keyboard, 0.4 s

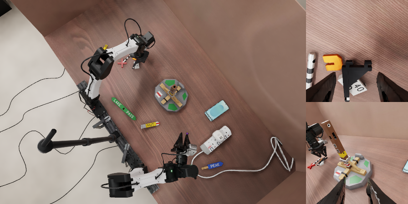R 158 1183 -1, 14 19 97, 92 34 -20, 24. L -83 1365 479, -2 100 0, 90 2 -43, 52. Camera 1406, 0 99 15, 100 0 0

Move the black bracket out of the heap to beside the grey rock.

L> f3
